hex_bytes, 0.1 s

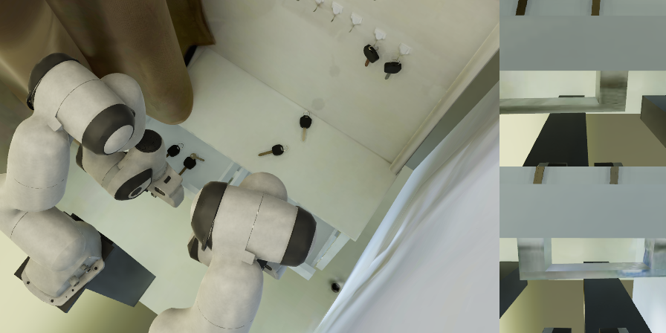R -3 1664 242, -11 98 -17, 82 -1 -57, 15. L -273 1664 430, -11 98 -18, 83 -1 -56, 14. Camera 1781, 0 96 29, 100 0 0

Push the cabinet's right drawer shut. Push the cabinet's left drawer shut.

85680283B800800800CDD85780583B800800800CDA
